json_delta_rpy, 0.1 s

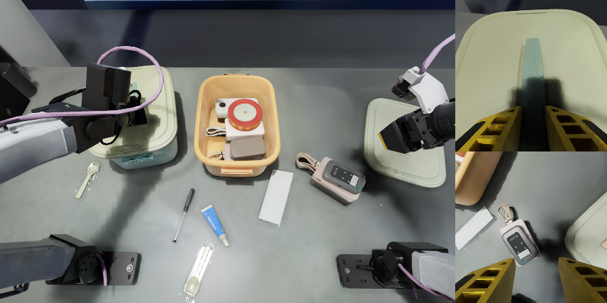R 243 -309 240, 38 19 -91, 47 -89 1, 43. L 374 285 153, 73 18 -66, 22 -98 -2, 24. Camera -8 23 608, 49 1 -87, 1 -100 0

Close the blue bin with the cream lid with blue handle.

{"right": {"grip": 0.47}, "left": {"position": {"x": -0.1, "y": 0.5, "z": 0.4}, "grip": 0.00}}
